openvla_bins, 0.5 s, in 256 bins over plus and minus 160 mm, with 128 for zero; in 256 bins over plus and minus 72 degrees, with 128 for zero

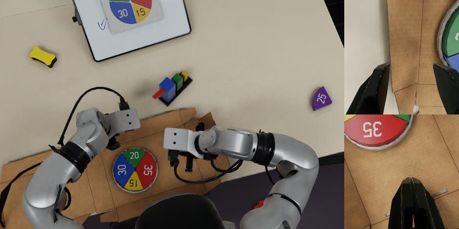R 17 93 901, -52 23 82, 8 -95 32, 0. L -148 56 911, 14 24 96, 29 92 -27, 47. Camera 929, 0 -31 -95

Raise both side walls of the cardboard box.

128 128 128 128 128 128 0 129 128 128 128 128 128 145
